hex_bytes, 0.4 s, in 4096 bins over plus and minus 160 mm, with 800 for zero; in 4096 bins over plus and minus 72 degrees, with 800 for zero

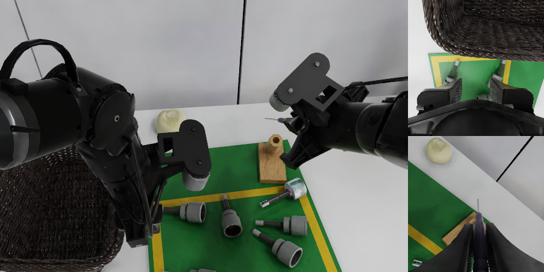R 132 408 439, -32 61 73, 71 -35 61, 10. L -72 456 315, 13 98 15, -15 -13 98, 40. Camera 583, 0 71 71, 100 0 0

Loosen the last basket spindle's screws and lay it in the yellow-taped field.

8385BF8228D48347ECFFF8928A26B780A7E67829A5
